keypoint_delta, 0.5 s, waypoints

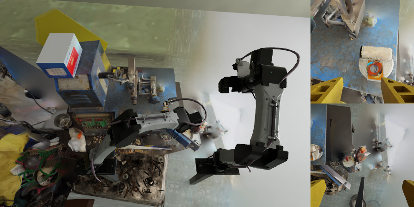R 336 622 440, -4 89 46, 100 3 3, 93. L 62 827 434, -24 60 76, 97 7 25, 46. Camera 1193, -1 86 50, 100 1 0

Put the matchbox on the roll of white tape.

R500500500495501500504501500 L520456479516509493506516492
